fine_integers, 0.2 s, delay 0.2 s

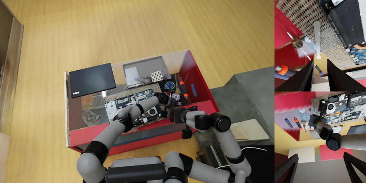R 282 -229 361, 58 8 -81, -6 100 5, 89. L 471 -230 50, 36 -10 -93, 33 94 2, 25. Camera -15 -18 1162, 47 -1 -88, -5 -100 -2
28219,-22922,36068,-609,25227,868,8888,47105,-22968,4966,4645,27248,-621,2544

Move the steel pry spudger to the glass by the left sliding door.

28219,-22922,36068,-609,25227,868,8888,46957,-23145,3933,4616,27210,-775,3250
